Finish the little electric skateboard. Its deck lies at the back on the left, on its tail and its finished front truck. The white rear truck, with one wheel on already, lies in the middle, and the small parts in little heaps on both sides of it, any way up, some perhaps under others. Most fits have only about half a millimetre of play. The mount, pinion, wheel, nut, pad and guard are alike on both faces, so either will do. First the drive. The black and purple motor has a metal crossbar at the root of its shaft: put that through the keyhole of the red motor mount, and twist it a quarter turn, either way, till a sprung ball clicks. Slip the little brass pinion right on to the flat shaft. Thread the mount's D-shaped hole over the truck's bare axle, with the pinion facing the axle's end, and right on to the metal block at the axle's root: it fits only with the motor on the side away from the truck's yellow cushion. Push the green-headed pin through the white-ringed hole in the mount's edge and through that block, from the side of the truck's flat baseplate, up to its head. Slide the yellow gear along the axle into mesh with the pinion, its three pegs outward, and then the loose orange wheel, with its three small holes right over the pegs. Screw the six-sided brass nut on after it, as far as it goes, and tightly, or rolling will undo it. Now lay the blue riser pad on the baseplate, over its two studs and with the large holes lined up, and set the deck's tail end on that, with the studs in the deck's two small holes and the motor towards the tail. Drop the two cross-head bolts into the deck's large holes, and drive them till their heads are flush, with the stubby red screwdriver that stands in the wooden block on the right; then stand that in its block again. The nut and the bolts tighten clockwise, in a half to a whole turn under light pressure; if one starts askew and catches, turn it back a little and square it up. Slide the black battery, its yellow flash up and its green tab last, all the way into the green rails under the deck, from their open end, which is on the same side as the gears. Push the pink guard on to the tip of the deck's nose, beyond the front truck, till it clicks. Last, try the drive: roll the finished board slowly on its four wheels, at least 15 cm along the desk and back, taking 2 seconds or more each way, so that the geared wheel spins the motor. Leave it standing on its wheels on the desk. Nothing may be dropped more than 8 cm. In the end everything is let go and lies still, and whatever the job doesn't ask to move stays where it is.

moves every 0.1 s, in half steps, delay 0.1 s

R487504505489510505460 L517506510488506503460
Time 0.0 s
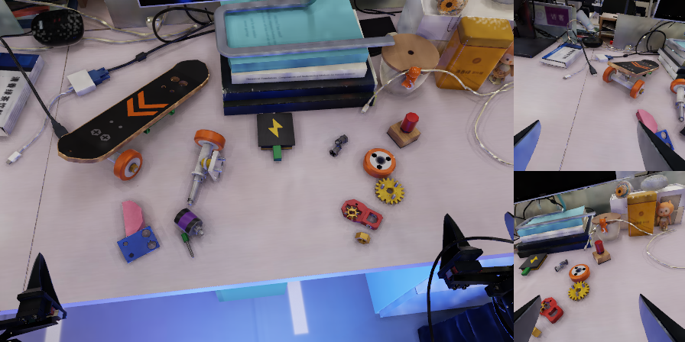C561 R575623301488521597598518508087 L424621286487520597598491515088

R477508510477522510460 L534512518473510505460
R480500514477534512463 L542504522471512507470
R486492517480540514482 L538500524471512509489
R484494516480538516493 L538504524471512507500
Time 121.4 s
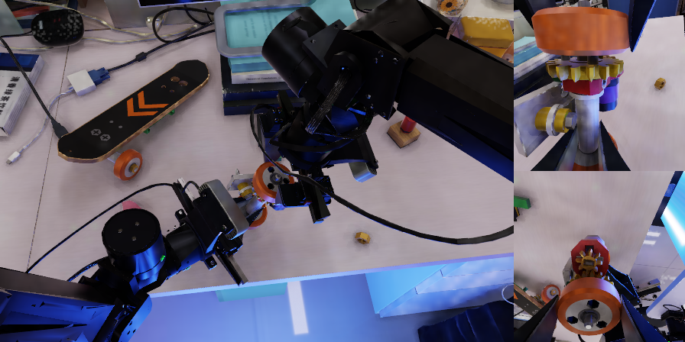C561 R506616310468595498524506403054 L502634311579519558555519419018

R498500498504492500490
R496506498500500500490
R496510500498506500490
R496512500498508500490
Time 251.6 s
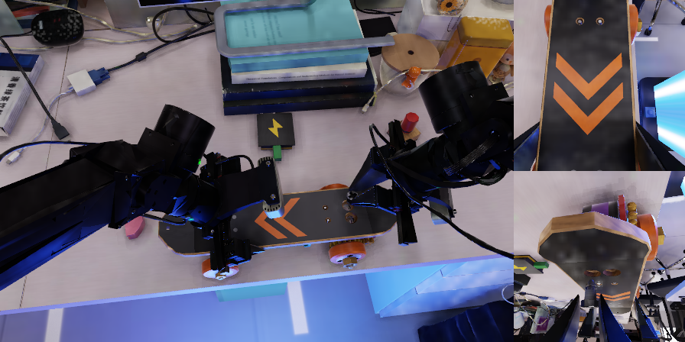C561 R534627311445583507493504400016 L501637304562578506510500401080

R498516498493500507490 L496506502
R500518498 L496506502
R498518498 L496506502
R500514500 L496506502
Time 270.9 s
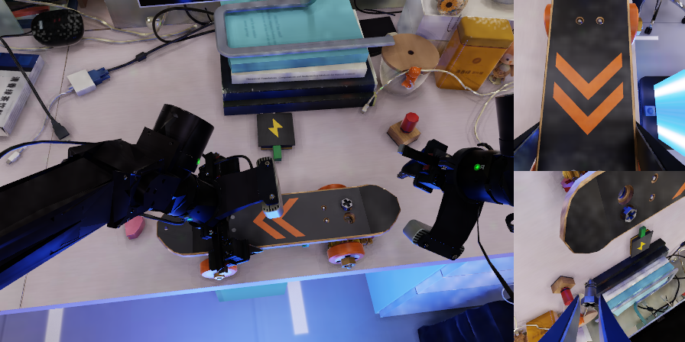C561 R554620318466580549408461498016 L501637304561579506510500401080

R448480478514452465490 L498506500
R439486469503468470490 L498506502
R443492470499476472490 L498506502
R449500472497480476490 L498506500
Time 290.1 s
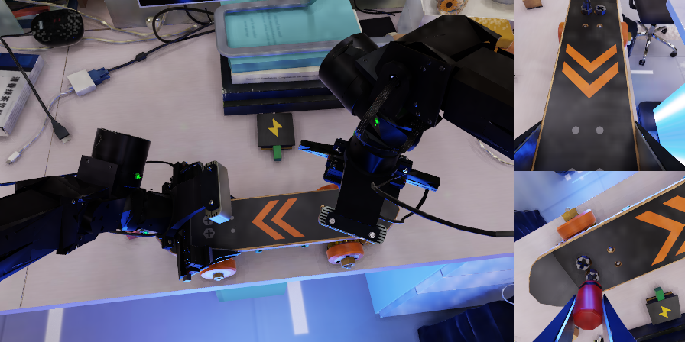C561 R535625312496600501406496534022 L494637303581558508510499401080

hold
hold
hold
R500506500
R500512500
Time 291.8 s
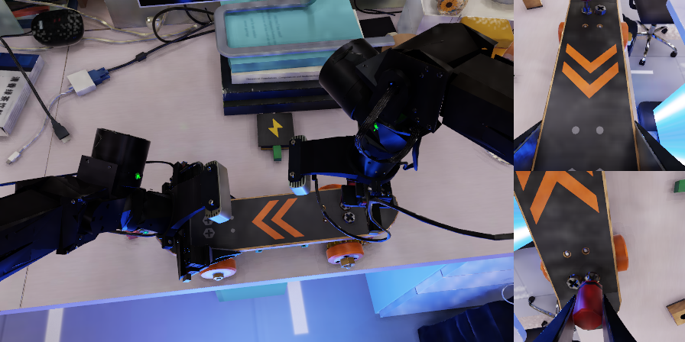C561 R536626310497600502523499597022 L494637303581558508511499401080

R494504501498596502490
R494504501498568502490
R496502504498578502490
R496502504498600502490
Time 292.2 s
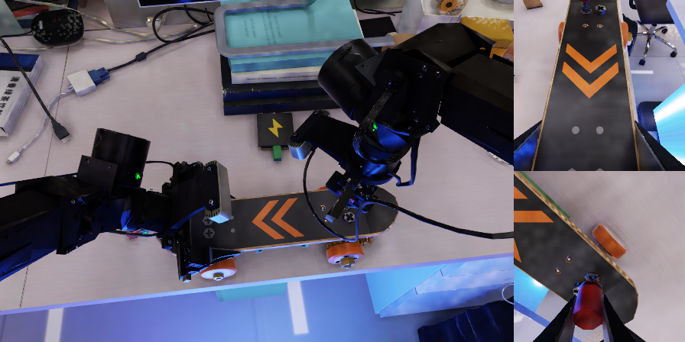C561 R535626309498600501570501571022 L494637303581558508511499401080

R496502504498616502490
R496502504498622502490
R495502506498596502490
R495502506500568502490
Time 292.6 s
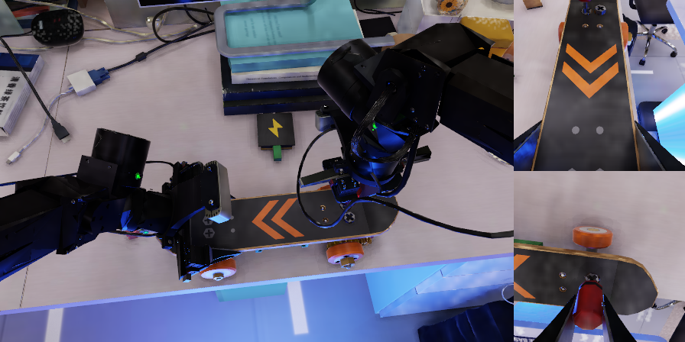C561 R534626309498600501599502510022 L494637303581558508511499401080

R497502506500580502490
R497502506498602502490
R497502506498618502490
R497500506498622502490
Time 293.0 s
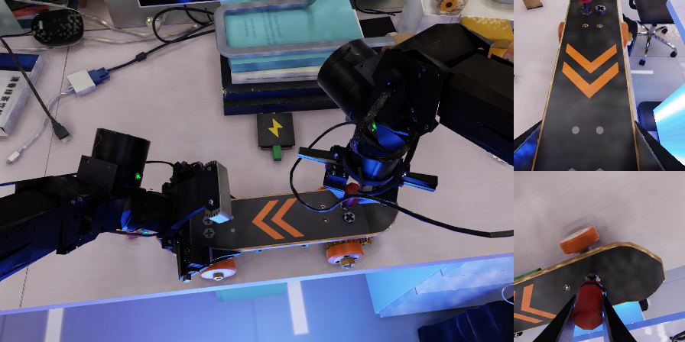C561 R534626309497600500589502455022 L494637303581558508511499401080

R499498506500572502490
R499496506502520500490
R500492504
R500486504
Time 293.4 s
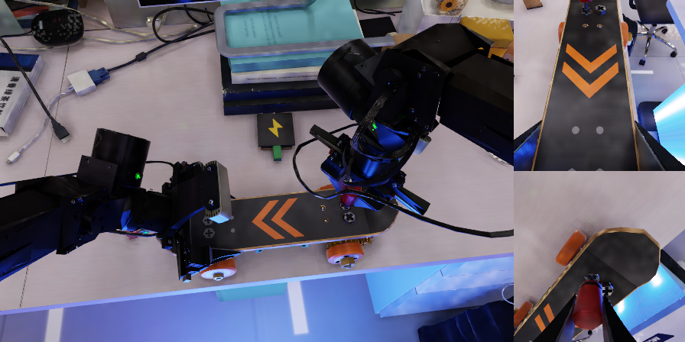C561 R533626309497600500573502431022 L494637303581558508511499401080

R500480504
R502480504
R504488500
R504494500
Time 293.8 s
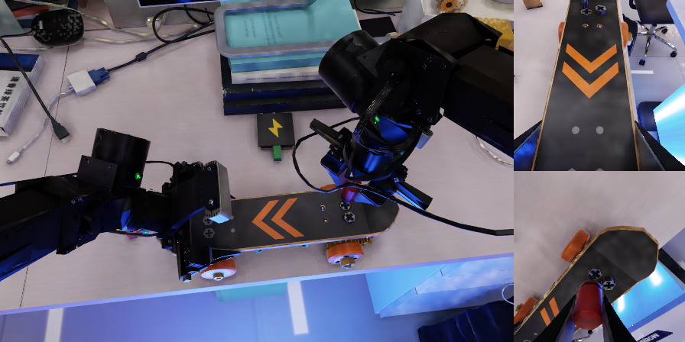C561 R533623310497600500573502432022 L494637303581558508511499401080

R502496502
R502496502
R502496502
hold
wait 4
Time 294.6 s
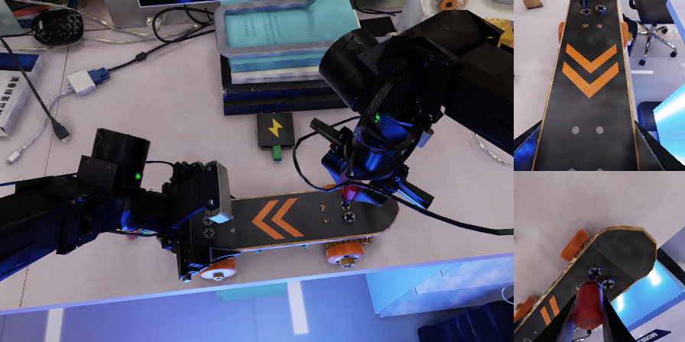C561 R533623310497600500573502432022 L494637303581558508511499401080

hold
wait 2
R500498500
R500496500
R500496500500454500490
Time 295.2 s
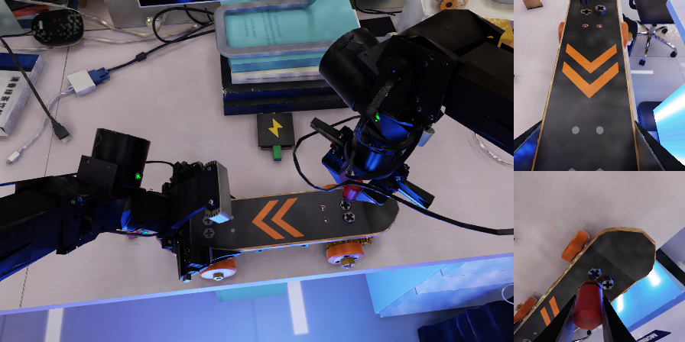C561 R533623310497600501573502432022 L494637303581558508511499401080

R500498500502410498490
R500500500504384498490
R500504500504376496490
R500504500504374496490
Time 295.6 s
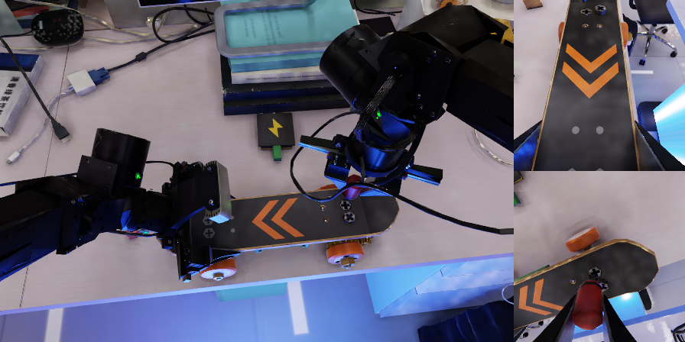C561 R534622310498600501599503488022 L494637303581558508511499401080

R498504500504374498490
R496504500502374498490
R496504500502374498490
R496504498502374498490
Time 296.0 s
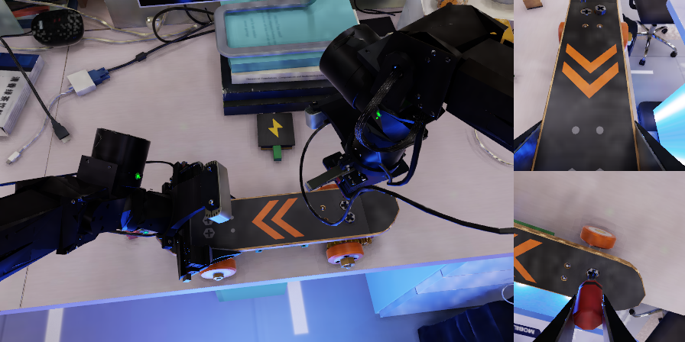C561 R535622310498600502579501561022 L494637303581558508511499401080

R496504498502374498490
R496504498502372498490
R496504498502372498490
R496504498502374498490
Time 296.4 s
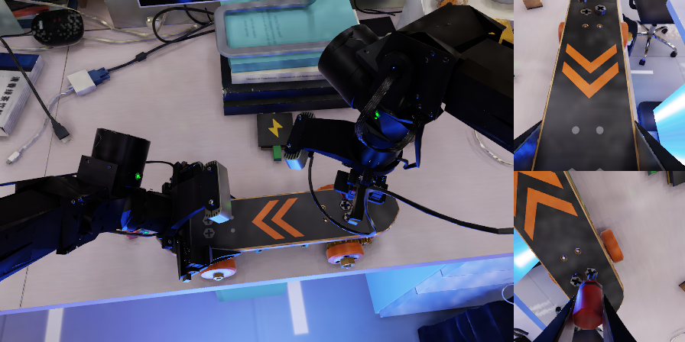C561 R535622311497600502513498599022 L494637303581558508511499401080

R494504495502374498490
R494504495502374498490
R496504496502372498490
R496502496502372498490
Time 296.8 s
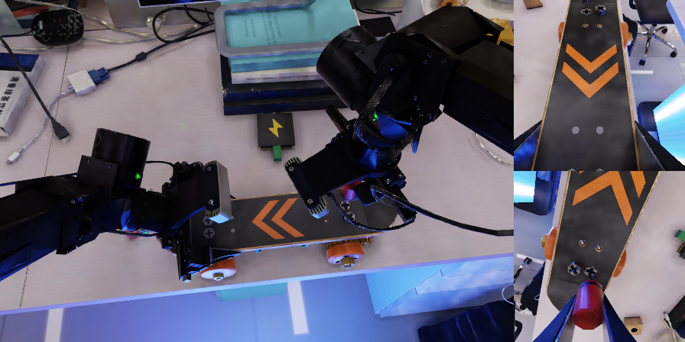C561 R535622312497600502439497579022 L494637303581558508511499401080

R496502496502374500490
R496502496502374500490
R496502496502374500490
R497504488500416500490
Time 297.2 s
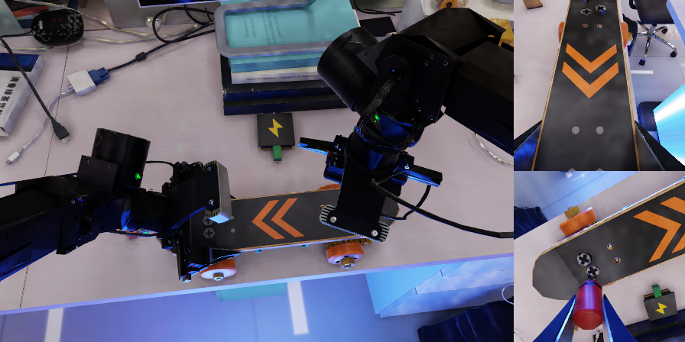C561 R534622312497600502401497513022 L494637303581558508511499401080

R500504480496460498490
R500504478496486498490
R500504484496496498490
R502504484496498498490
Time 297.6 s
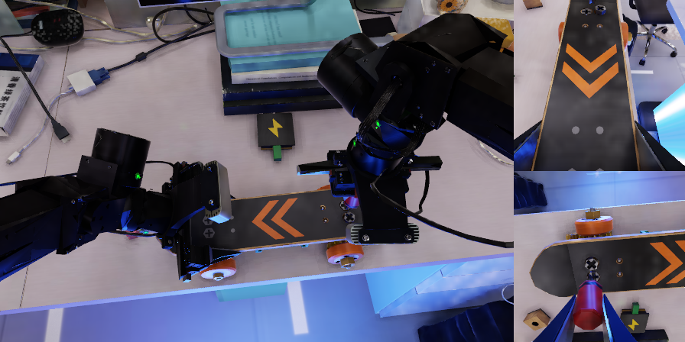C561 R534622309498600500400498496022 L494637303581558508511499401080

R502506482496498498490
R502506478494496497490
R502504480494496497490
R501504486
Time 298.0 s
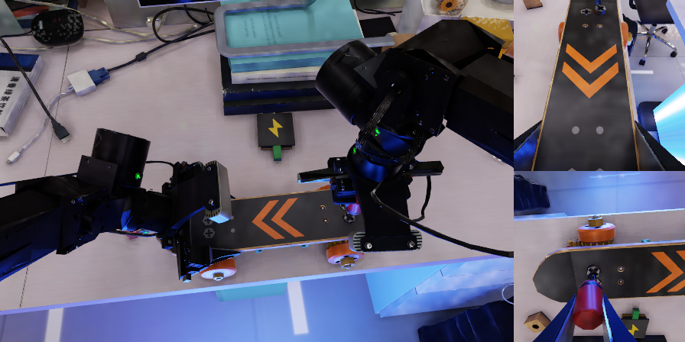C561 R535623307500600499400500494022 L494637303581558508511499401080

R501504492
R499502494
R499502494
R499502494
R498502496
R500502496
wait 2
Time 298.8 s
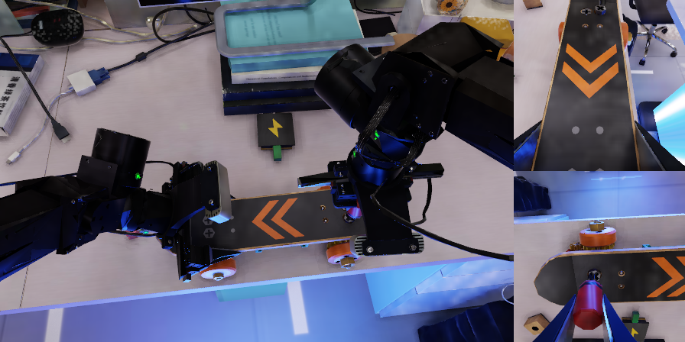C561 R535623306500600498400500493022 L494637303581558508511499401080

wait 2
R496502502
R493502505
R493502505
R496502504
R496502502
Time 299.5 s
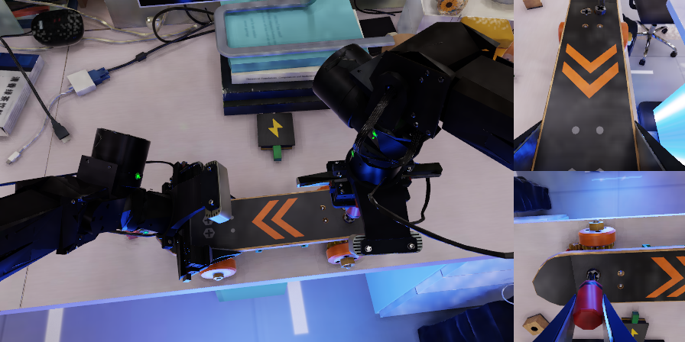C561 R535623307500600498400500493022 L494637303581558508511499401080

R496502502
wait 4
R500500502
hold
R500504502
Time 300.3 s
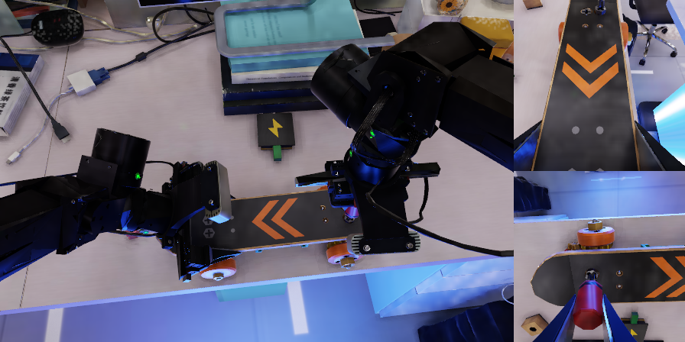C561 R534623307500600498400500493022 L494637303581558508511499401080

R500506502
R500510502
R502512500
R502510500
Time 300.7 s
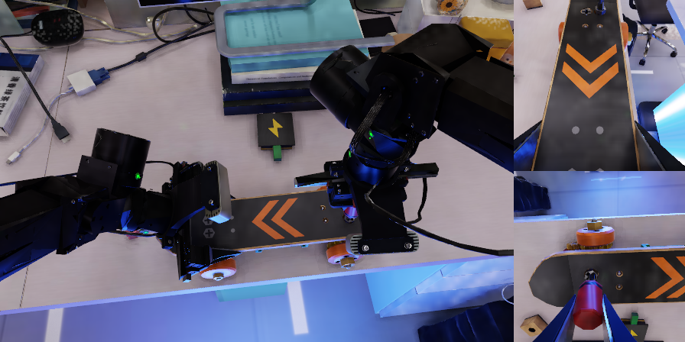C561 R534625307501600498400500493022 L494637303581558508511499401080

R500506500
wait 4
R500504502
R500508502
R500508502500516500490
R500506500500534500490
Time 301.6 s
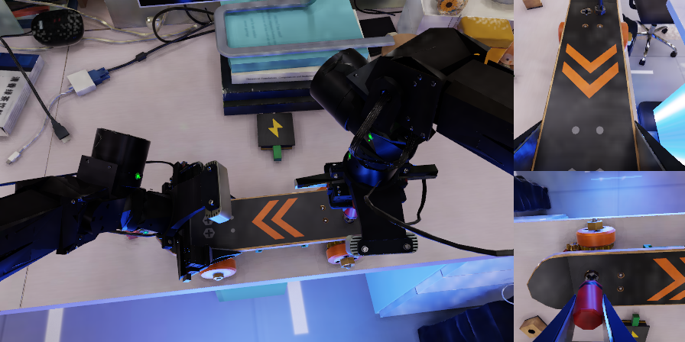C561 R534625307500600498400500495022 L494637303581558508510499401080

R500506500500572500490
R500506500500604500490
R498506500500622498490
R498506500500628500490
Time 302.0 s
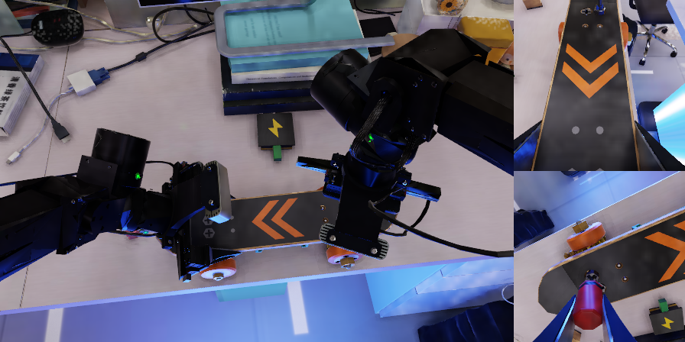C561 R535625307501600499413501548022 L494637303581558508510499401080

R498506498500598500490
R496508498500570500490
R496508500500582500490
R494506499500606500490
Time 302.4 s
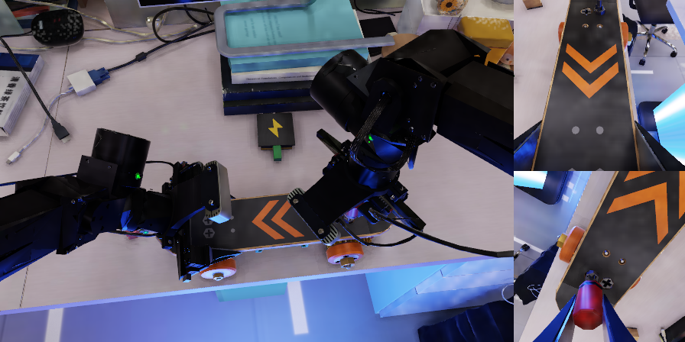C561 R536625307501600500452501588022 L494637303581558508510499401080

R494506499500622500490
R494506501500626500490
R494506501502598500490
R492508501502570502490
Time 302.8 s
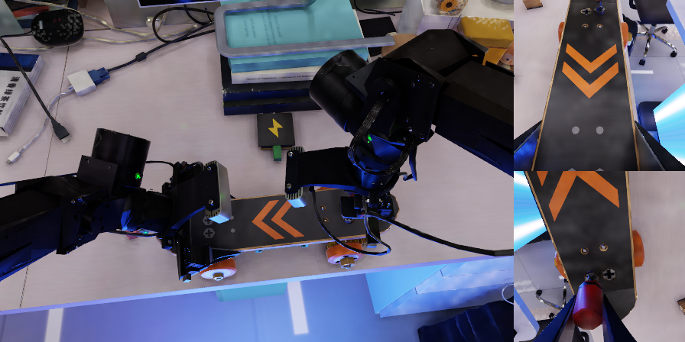C561 R536626306502600499521500598022 L494637303581558508510499401080

R492506501502582502490
R492506503502606500490
R492506503502622500490
R493506505502626500490
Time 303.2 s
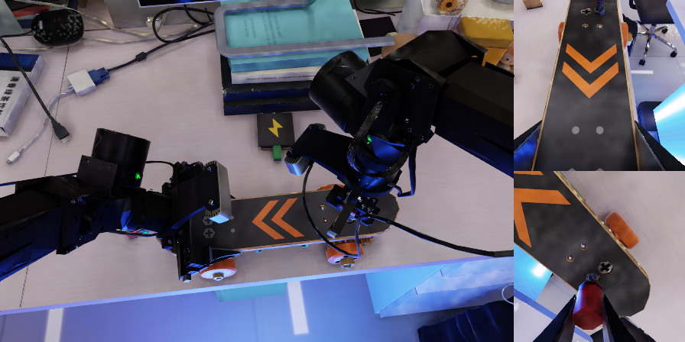C561 R536626305503600499572499569022 L494637303581558508510499401080

R493506505502598500490
R491506507502570502490
R493506507502582500490
R493506507502608500490
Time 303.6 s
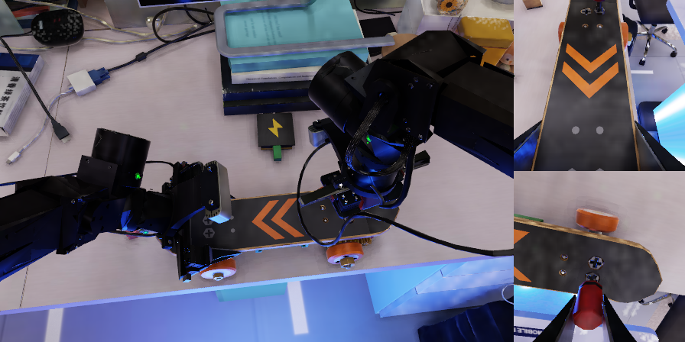C561 R535626304503600498598498521022 L494637303581558508510499401080

R493506507504624500490
R495506508504628500490
R495506510504598500490
R497506510502570500490
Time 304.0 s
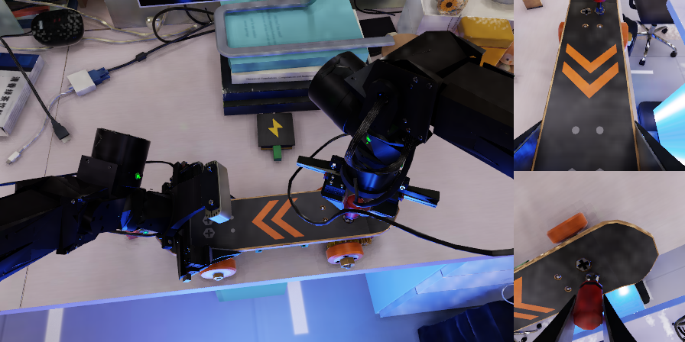C561 R534626304502600497587497452022 L494637303581558508511499401080

R497506510502582500490
R497506508502606500490
R497506508502624498490
R497506508504628498490
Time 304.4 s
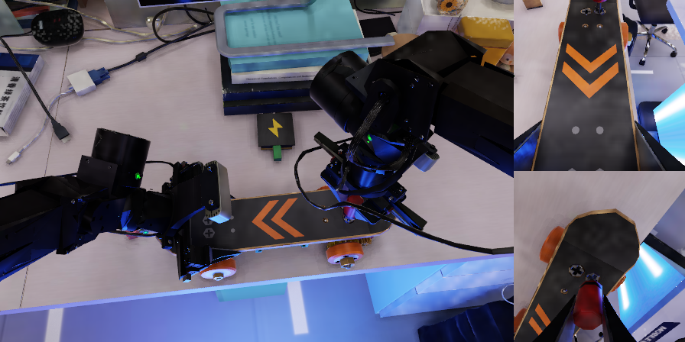C561 R533626305501600497546496411022 L494637303581558508511499401080

R499506508502600498490
R499504508502570498490
R499504506502582498490
R499504506502606498490
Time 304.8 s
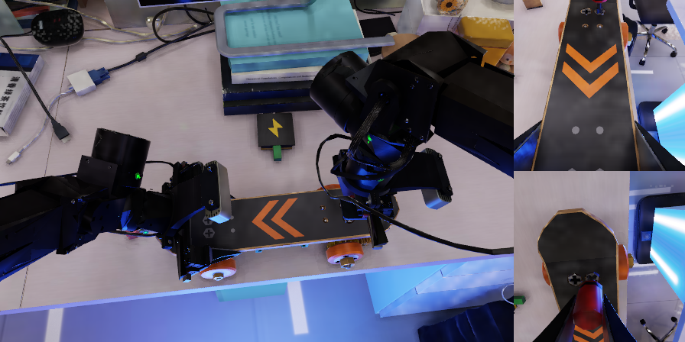C561 R533626306501600497491497400022 L494637303581558508511499401080

R500504504502622498490
R500504504502626498490
R500502504502576498490
R500500504502522500490
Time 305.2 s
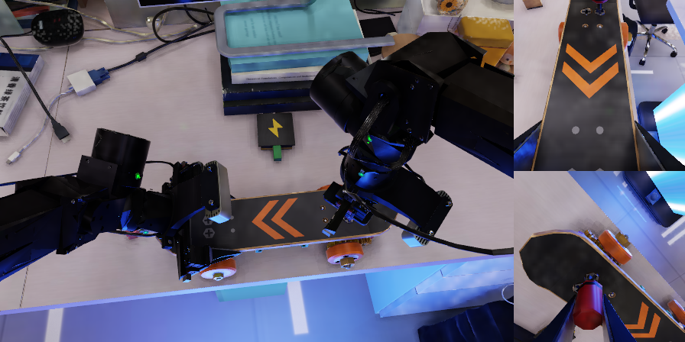C561 R533627307500600497431498428022 L494637303581558508511499401080

R500494502
R500488502
R502482502
R502478502
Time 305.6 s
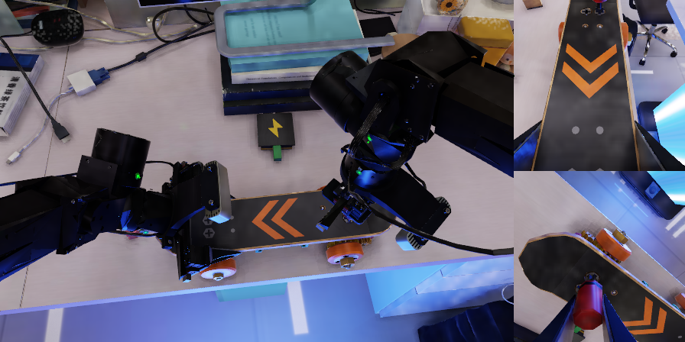C561 R533625307500600498431498428022 L494637303581558508510499401080

R502484502
R504492500
R504496500
R504496500
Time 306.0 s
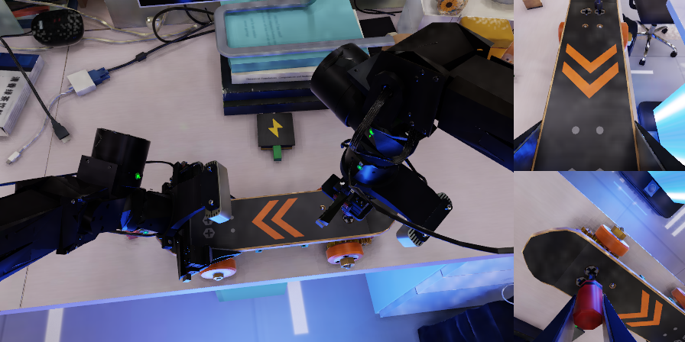C561 R533624307499600498431498427022 L494637303581558508510499401080

R504496500
R504496500
R504496500
R502496502
R502496502
hold
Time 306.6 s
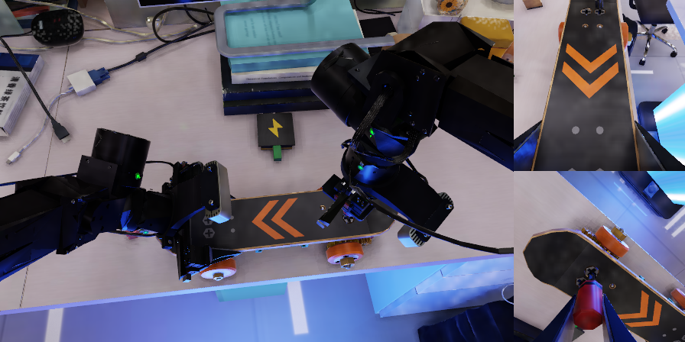C561 R533624307500600498431498427022 L494637303581558508510499401080

hold
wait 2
R514482520500494500490
R526466537500488498490
R541480553500482498490
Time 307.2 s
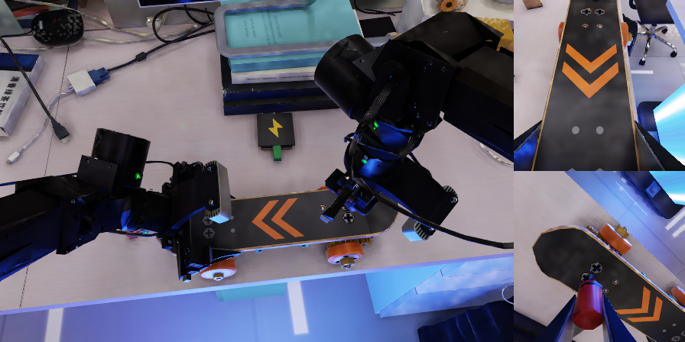C561 R535619311500600499433499425022 L494637303581558508510499401080

R545500553500478498490
R541508553500478498490
R540506557500478498490
R542506559500476500490
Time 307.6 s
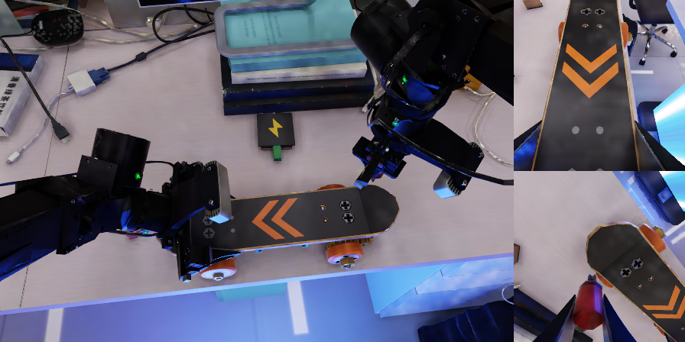C561 R543619322500600500443500418022 L494637303581558508510499401080

R541506555500478500490
R539504554504478500490
R538504556506476501490
R538504556506478501490
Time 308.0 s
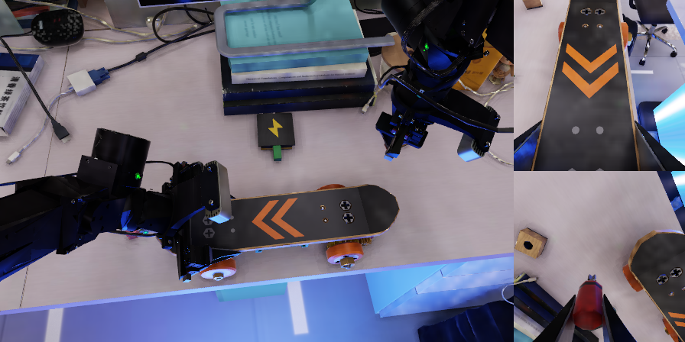C561 R551619332500600502454502411022 L494637303581558508510499401080

R538514558506478501490
R538522558504478500490
R534524556504478500490
R531532551502480500490
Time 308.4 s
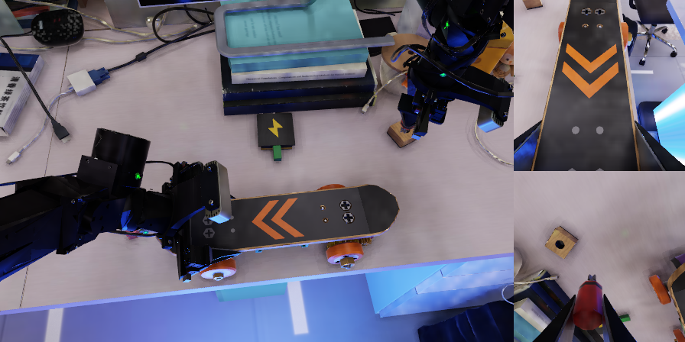C561 R560622343500600505465505406022 L494637303581558508510499401080

R525538547500482502490
R522540541498486502490
R515532530498488502490
R510526521498490500490
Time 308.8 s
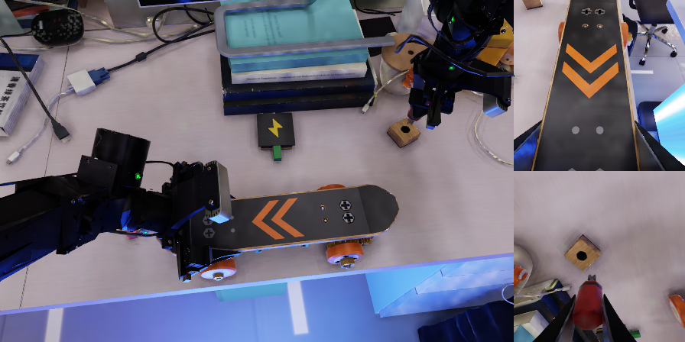C561 R565628350500600504473504404022 L494637303581558508510499401080

R504526517496494502490
R503526512494496501490
R501522508494496501490
R503518506
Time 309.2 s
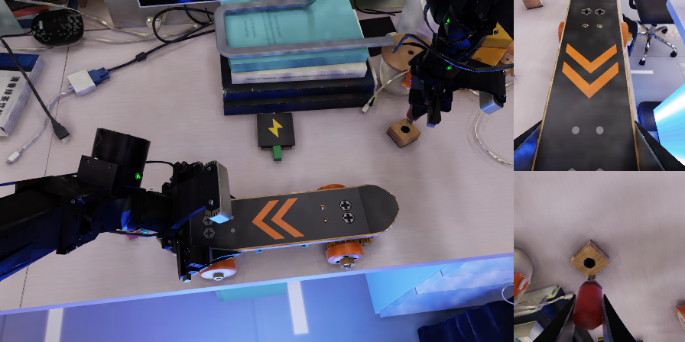C561 R566632353500600501476501403022 L494637303581558508510499401080

R503518506496498500490
R501518506496498500490
R503520506496498500490
R504514504
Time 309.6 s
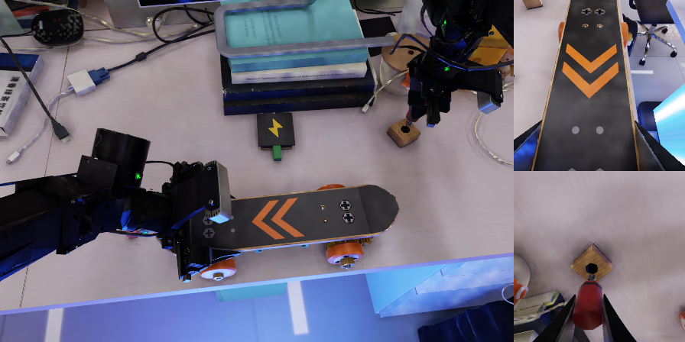C561 R566635354500600499478499402022 L494637303581558508510499401080

R502510502
R500504502
R500504502
R500506502
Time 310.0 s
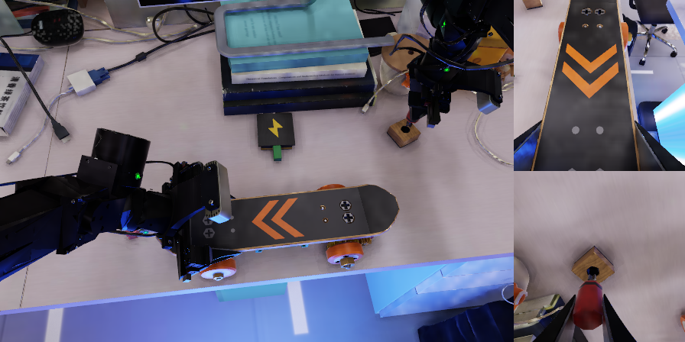C561 R567635354500600499478499402022 L494637303581558508510499401080

R500506500
R500504500
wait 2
R500502500498546502490
R500502500498592502490
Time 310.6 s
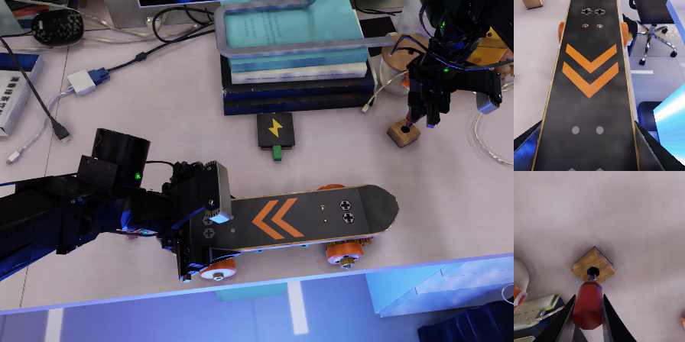C561 R567636354500600499471499404022 L494637303581558508510499401080

R498508500500576502490
R496512500502540500490
R496514502502514500490
R498508504504506500490
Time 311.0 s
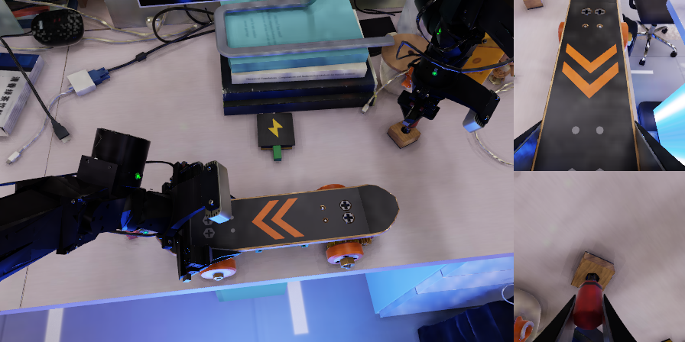C561 R567639354500600497441498419022 L494637303581558508510499401080

R498502502
R498502502
R498502502
R498502502
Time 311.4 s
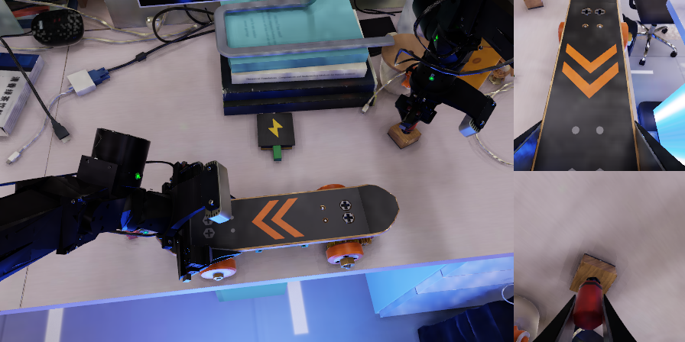C561 R567642354500600498441498419022 L494637303581558508510499401080

R498504502
R498506502
R498504502
hold
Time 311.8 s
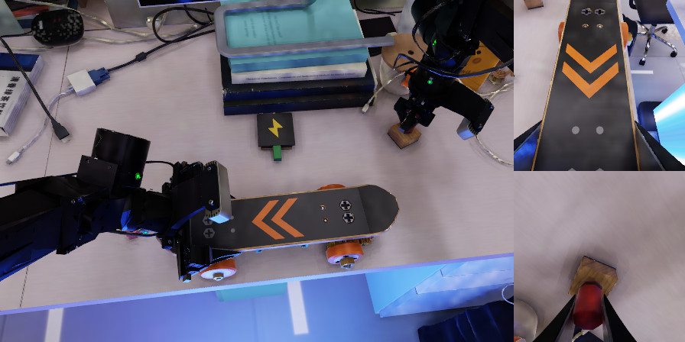C561 R567643354500600499441499419022 L494637303581558508510499401080

hold
hold
hold
hold
hold
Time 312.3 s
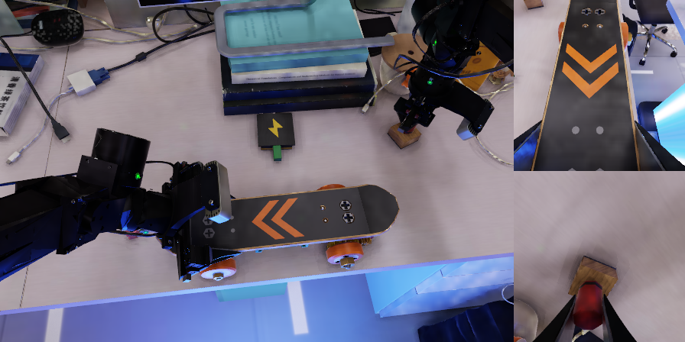C561 R567643354500600499441499420022 L494637303581558508510499401080

hold
R498502502500500500514
R498502502500500500514
R498502500500500500512
